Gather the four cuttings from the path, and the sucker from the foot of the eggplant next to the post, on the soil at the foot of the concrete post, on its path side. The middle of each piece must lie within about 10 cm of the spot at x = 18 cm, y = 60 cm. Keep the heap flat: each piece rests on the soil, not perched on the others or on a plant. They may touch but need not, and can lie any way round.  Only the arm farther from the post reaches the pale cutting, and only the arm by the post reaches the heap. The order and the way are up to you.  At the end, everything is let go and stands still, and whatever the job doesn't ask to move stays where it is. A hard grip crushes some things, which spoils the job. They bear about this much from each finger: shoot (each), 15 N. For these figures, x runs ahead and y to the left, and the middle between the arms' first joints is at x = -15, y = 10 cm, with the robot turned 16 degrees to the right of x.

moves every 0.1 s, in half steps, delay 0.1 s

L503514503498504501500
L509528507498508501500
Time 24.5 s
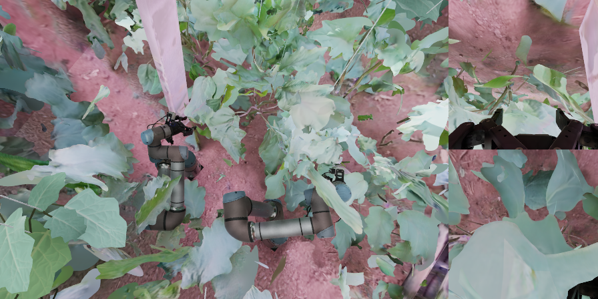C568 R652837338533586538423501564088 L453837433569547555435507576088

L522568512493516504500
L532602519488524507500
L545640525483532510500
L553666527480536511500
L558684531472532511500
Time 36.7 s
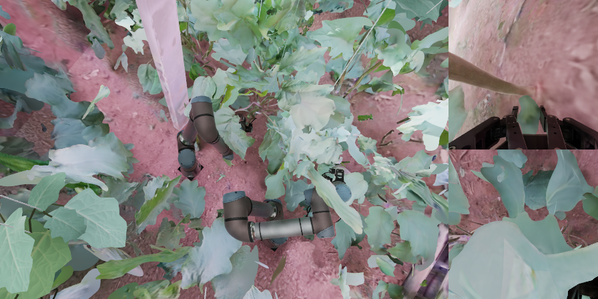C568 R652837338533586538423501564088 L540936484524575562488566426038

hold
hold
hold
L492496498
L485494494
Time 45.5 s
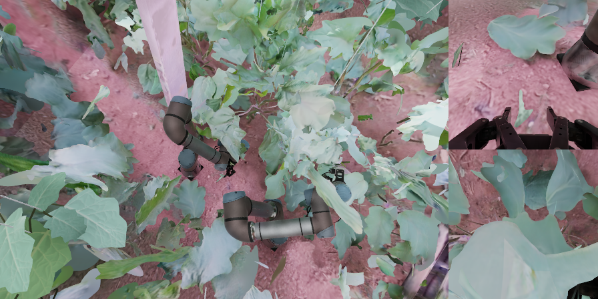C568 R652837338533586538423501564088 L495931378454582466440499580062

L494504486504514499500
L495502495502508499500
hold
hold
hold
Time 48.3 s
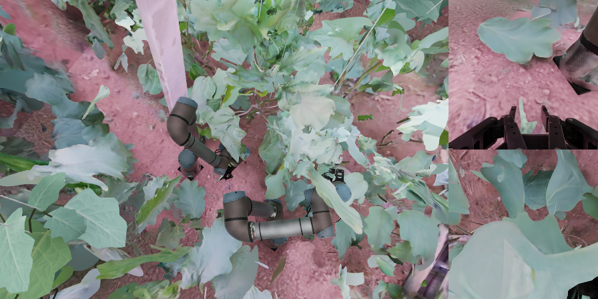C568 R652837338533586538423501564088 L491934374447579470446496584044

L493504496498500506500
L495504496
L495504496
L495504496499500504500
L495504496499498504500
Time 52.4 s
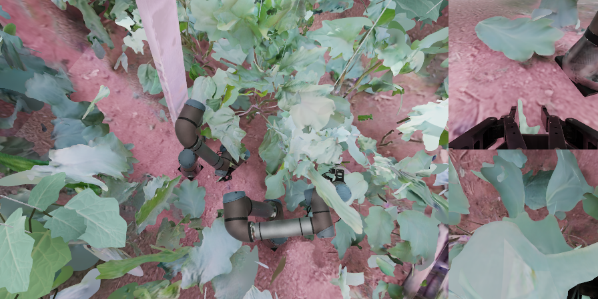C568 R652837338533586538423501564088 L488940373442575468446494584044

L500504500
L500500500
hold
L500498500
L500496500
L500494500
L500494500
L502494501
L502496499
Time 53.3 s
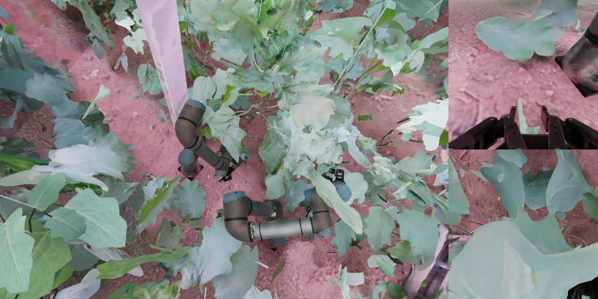C568 R652837338533586538423501564088 L488940373442575468446494584044

L502496499
hold
hold
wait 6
L500502500500500500486
L500502500500500500486
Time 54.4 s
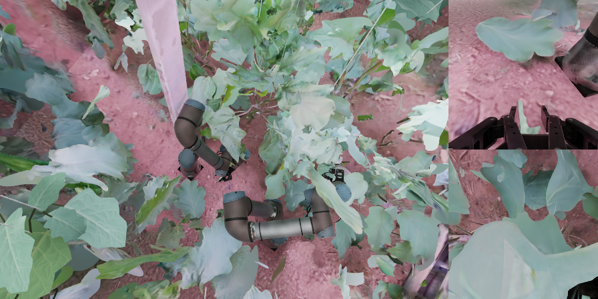C568 R652837338533586538423501564088 L488939373442575468446494584044

L500502500500500500486
hold
L499502502500500500495
hold
hold
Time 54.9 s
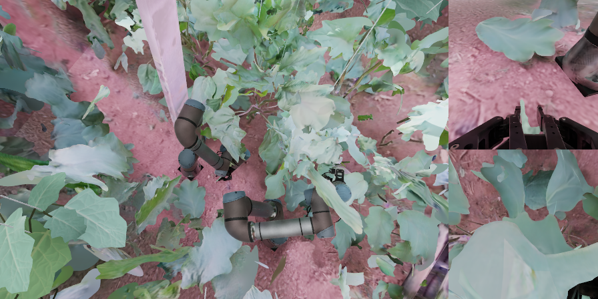C568 R652837338533586538423501564088 L488940373442575468446494584030

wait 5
L500496500
L501492498
L501484498
L501474498
L502468499
L502464499
L502468499
L502472499
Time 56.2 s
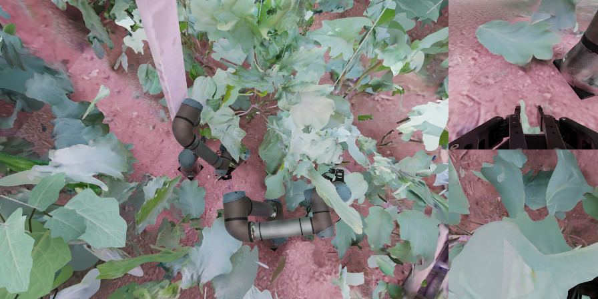C568 R652837338533586538423501564088 L488936373442575468446494584030

L502480499
L502486499
L503492497
L503494497
L503496497
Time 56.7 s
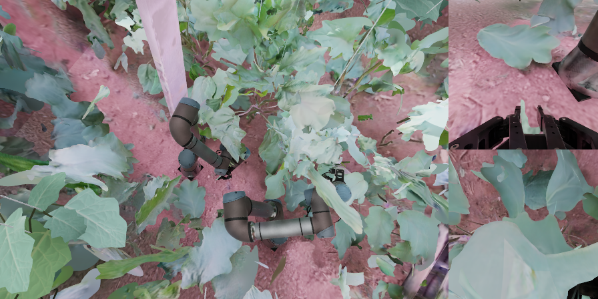C568 R652837338533586538423501564088 L488934373442575468446494584030

hold
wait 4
L506498510498496499500
L514496518497494497500
L521490543493482494500
L526486563492474492500
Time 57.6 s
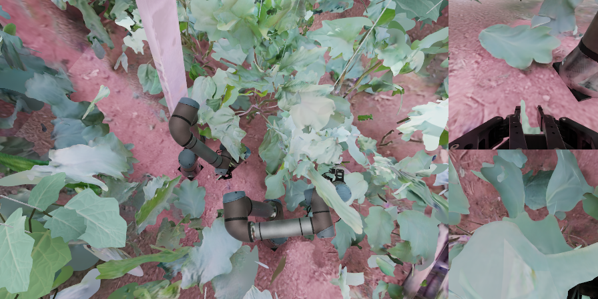C568 R652837338533586538423501564088 L489933374443575467445495583030

L519482597491460487500
L510480623491448487500
L483482645496444484500
L458484659502444486500
L432488664508456486500
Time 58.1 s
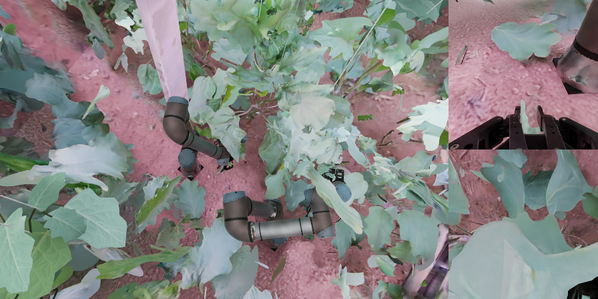C568 R652837338533586538423501564088 L492930388457577453428502570030

L415490665516466486500
L399490663522482489500
L389490660525492492500
L377490653525506499500
L368490646524516504500
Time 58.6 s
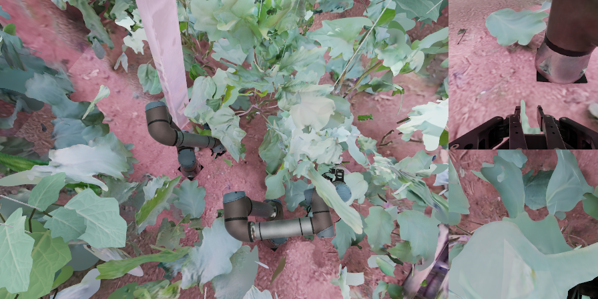C568 R652837338533586538423501564088 L478928415470584455419502558030

L355490634518530511500
L346488623512538518500
L333488603501550525500
L324486588491556531500
L315486567476564535500
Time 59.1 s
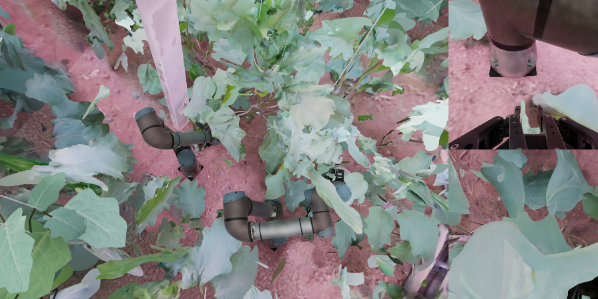C568 R652837338533586538423501564088 L456927434456584468431491572030

L310486551465570538500
L320494535455568535500
L330500524449566534500
L359512513453554528500
L388522508458544524500
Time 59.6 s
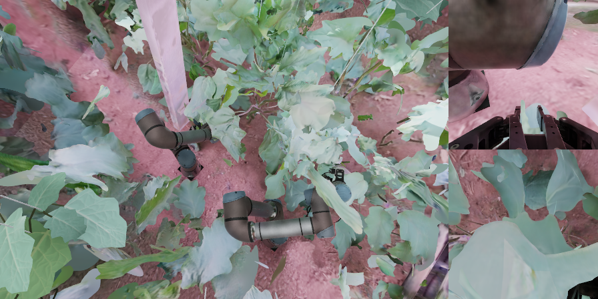C568 R652837338533586538423501564088 L432926441434570473458496591030

L422528503470530517500
L450530501481518509500
L471526498488510505500
L484522498493504502500
L490514499
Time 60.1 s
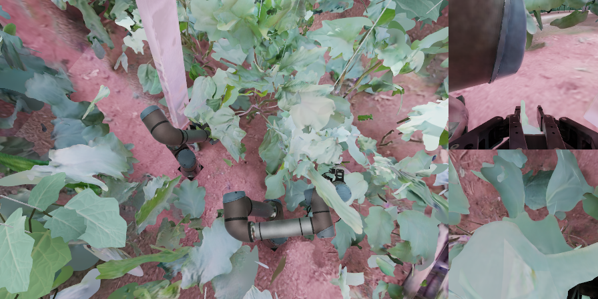C568 R652837338533586538423501564088 L420930441425560474473508596030

L494508498
L496504499
L496502499
L496502499
L496502499
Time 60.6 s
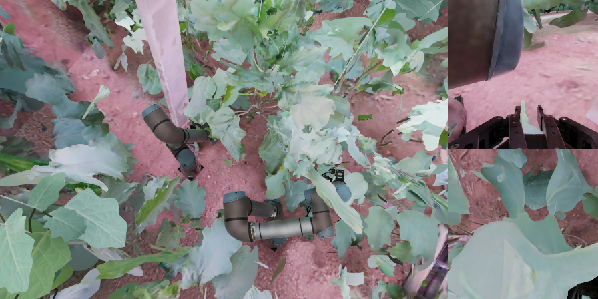C568 R652837338533586538423501564088 L419931441424560473473509596030

hold
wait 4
L500500500500500500514
L500500500500500500514
L500500500500500500514
L500500500500500500514
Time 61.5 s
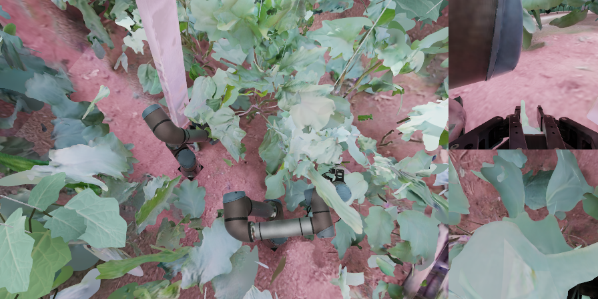C568 R652837338533586538423501564088 L419931441424559473473509596035

hold
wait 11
L502492501
L502484501
L521470500511492497500
L539458500521482493500
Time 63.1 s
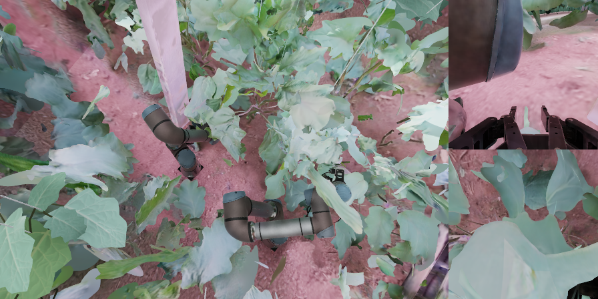C568 R652837338533586538423501564088 L419931441424559473473509596044

L582458496533464484500
L617462491542450474500
L655474478538444461500
L683484468528446450500
L701494449508460440500
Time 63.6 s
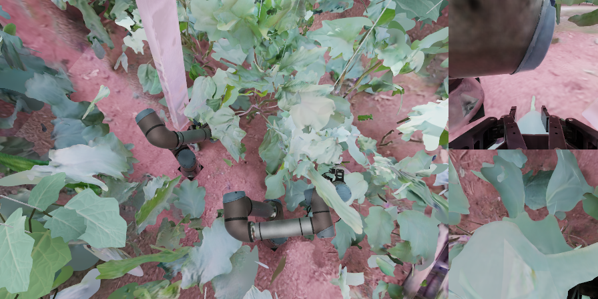C568 R652837338533586538423501564088 L432926440436571471456497590044

L707498435490478431500
L707498418471502424500
L705494405460524419500
L700492393453548414500
L692490385448566409500
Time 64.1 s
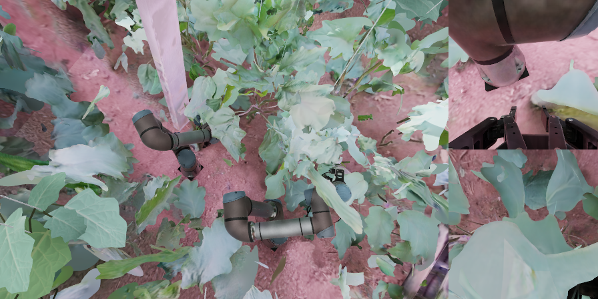C568 R652837338533586538423501564088 L463926430467586461450520585044

L683492378449582405500
L674492374452594402500
L662496372457604401500
L652498372462610398500
L639504370468614398500
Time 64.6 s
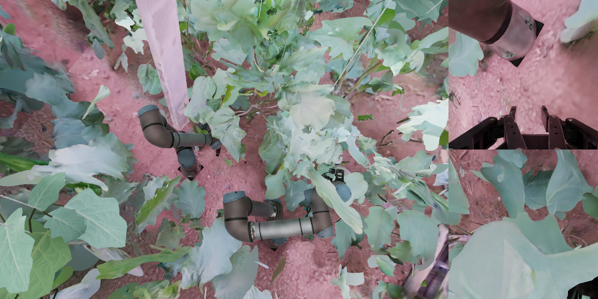C568 R652837338533586538423501564088 L490925412490584447507554584044

L629508370474616397500
L615514368483618398500
L605518367487618397500
L589520365495618397500
L579520364500618396500
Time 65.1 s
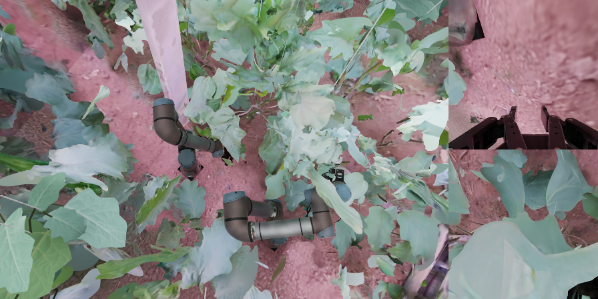C568 R652837338533586538423501564088 L509927393500580440577539550044

L565516362508618394500
L557512362513618394500
L546508363519616393500
L538502363523616394500
L529500363529614396500
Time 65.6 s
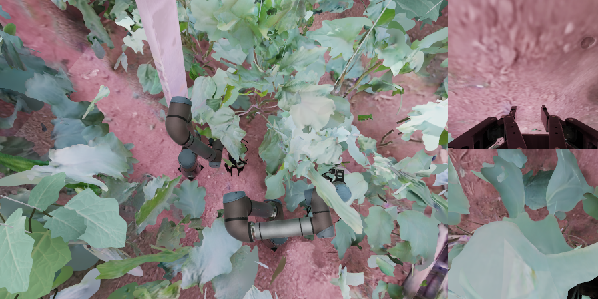C568 R652837338533586538423501564088 L520929373507581441599486493044

L525500364533614397500
L521502363540614401500
L521506363545616405500
L524510361553616413500
L526514360562618419500
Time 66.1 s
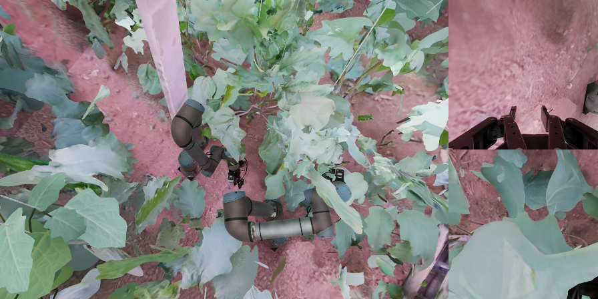C568 R652837338533586538423501564088 L524930353518585450558450436044

L528518360571618430500
L531518359580616437500
L525516370585610449500
L522512382587604456500
L515506407574584466500
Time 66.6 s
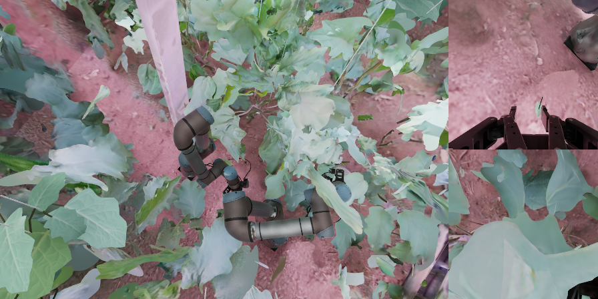C568 R652837338533586538423501564088 L529933333525592471491472404044

L509502428561566475500
L505500454540544484500
L502500471525526490500
L500500484514514495500
L501500490507508498500
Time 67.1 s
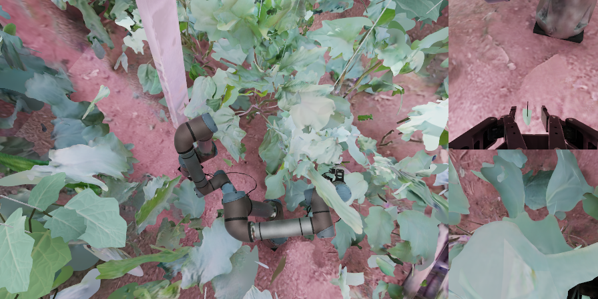C568 R652837338533586538423501564088 L530934323530595490458504409044

L500498494
L499498496
hold
hold
hold
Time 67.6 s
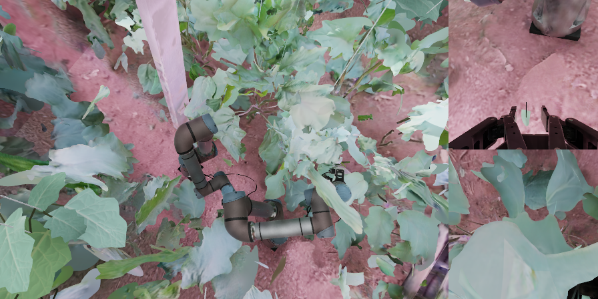C568 R652837338533586538423501564088 L530934322531595491457505410044

hold
hold
L502502501497500497486
L502504501495500495486
L501506502496500493486
L501508504496502491490
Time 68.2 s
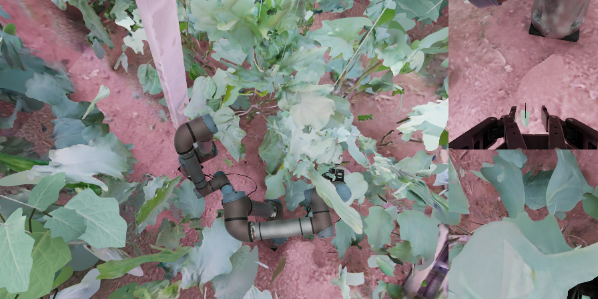C568 R652837338533586538423501564088 L531933322532594489456505410040

L501510504496502491495
L501510504496502491500
L501508504496502493500
L501508504496502493500
L501508504496502493500
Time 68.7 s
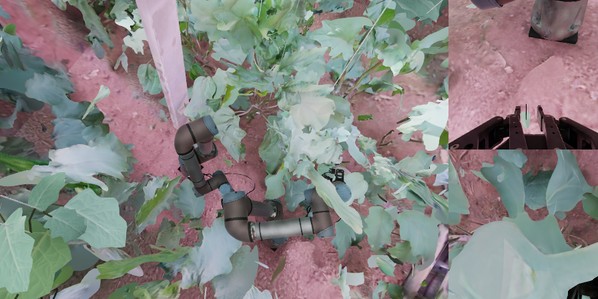C568 R652837338533586538423501564088 L531934322536592487456504410030

L501510504496502493500
L503510505496502491500
L503510505496504491500
L503510505496504491500
L501508504498502493500
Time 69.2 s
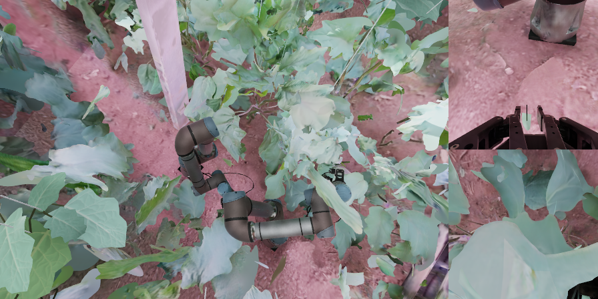C568 R652837338533586538423501564088 L531935323540590484455504411030

L501508504496502493500
L501510502496502493500
L501510502496502491500
L501510504496502491500
L501510504496502491500
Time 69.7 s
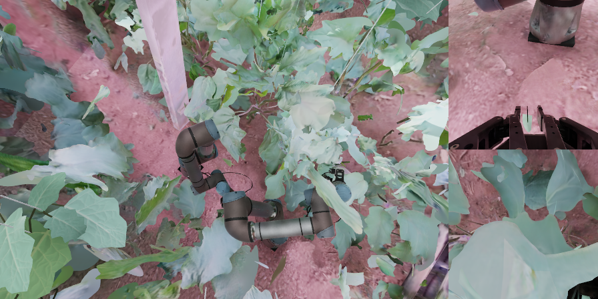C568 R652837338533586538423501564088 L532936323543588482454504411030

L501510504496504491500
L501508504496502493500
L501508504
L499508504
L499510502
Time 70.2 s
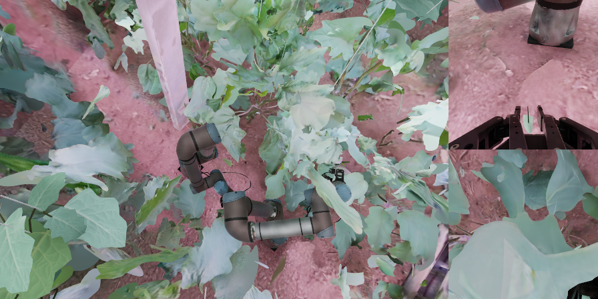C568 R652837338533586538423501564088 L532937323547586479453504412030

L499510502
L499510502
L499510502
L499510502
L499510502
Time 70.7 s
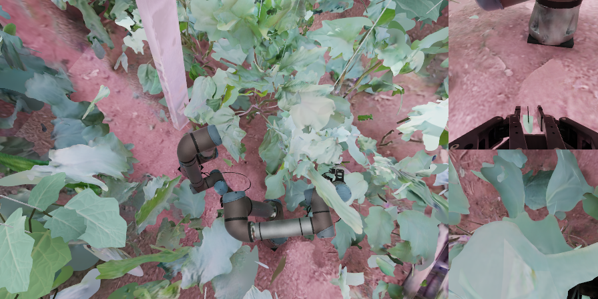C568 R652837338533586538423501564088 L532938323547586479453504412030

L499510502
L499510504
L499508504
L499508504
L499508502
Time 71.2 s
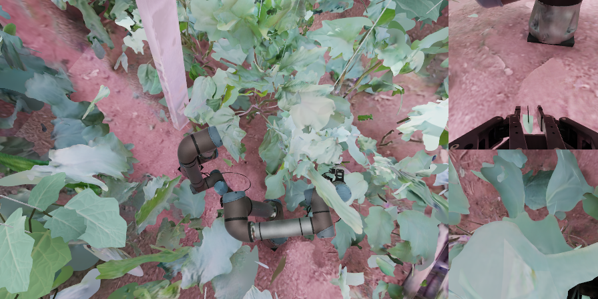C568 R652837338533586538423501564088 L532939323547585479453504412030

L499508502
L499508502
L499508502
L499508502
L499508504
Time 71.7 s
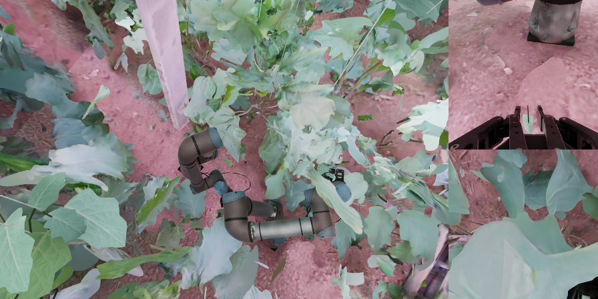C568 R652837338533586538423501564088 L532940323547585479453504412030

L499506504
L499506504
L499506502
L499506502
L499506502
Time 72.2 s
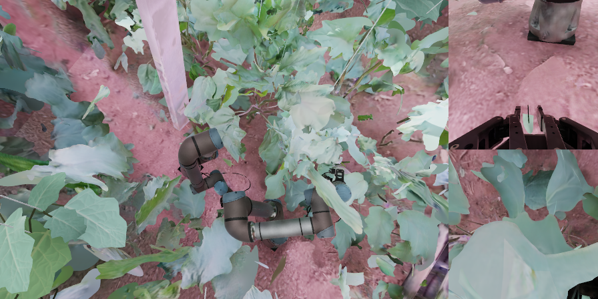C568 R652837338533586538423501564088 L532941323547586479453504412030

L501506502
L499506502
L501506502
L499506502
L499506502
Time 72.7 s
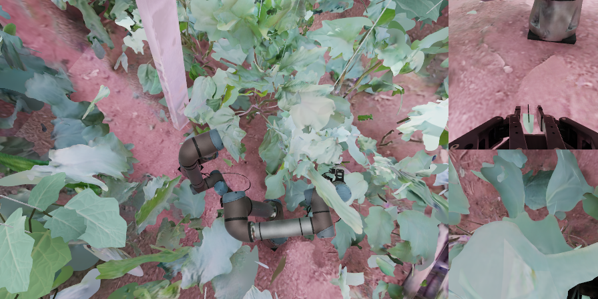C568 R652837338533586538423501564088 L532942323547585479453504412030

L500500500
hold
L500498500
L500496500
L500494500
